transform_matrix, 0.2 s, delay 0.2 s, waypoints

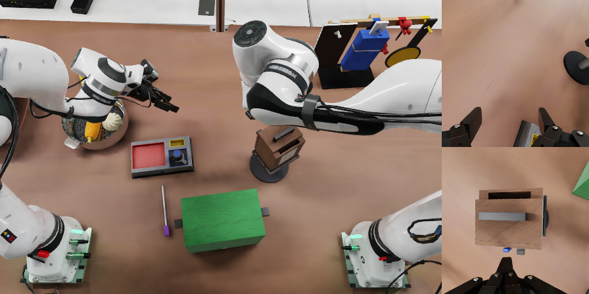R 326 -149 305, 5 -26 -96, -58 78 -24, 0. L 454 171 154, 5 -68 -73, -80 -47 38, 74. Camera -151 -7 1105, 42 0 -91, 2 -100 1
right matrix: -0.814 -0.579 0.046 0.326 -0.570 0.780 -0.261 -0.149 0.115 -0.238 -0.964 0.305; gripper: 0.000
left matrix: 0.599 -0.799 0.050 0.454 -0.564 -0.466 -0.681 0.171 0.568 0.380 -0.730 0.154; gripper: 0.074

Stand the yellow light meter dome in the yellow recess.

right matrix: -0.819 -0.570 0.055 0.326 -0.563 0.784 -0.262 -0.149 0.106 -0.245 -0.964 0.305
left matrix: 0.671 -0.735 0.094 0.474 -0.551 -0.579 -0.601 0.216 0.497 0.352 -0.794 0.149
